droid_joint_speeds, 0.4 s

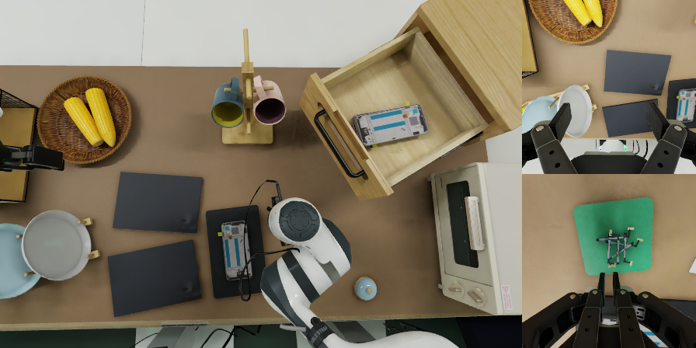R joints 27 12 7 -121 -1 132 116, 464 -50 45, 0 0 -100, -98 -18 0, 12. L joints -10 3 9 -85 0 90 2, 571 412 355, 3 0 -100, 0 -100 0, 88. Camera 468 28 873, 16 -4 -99, -2 -100 3

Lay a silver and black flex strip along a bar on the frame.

[-0.02, 0.01, 0.00, -0.11, 0.00, 0.12, -0.01, 0.87, 0.00, 0.00, 0.00, 0.00, 0.00, 0.00, 0.00, 0.00]
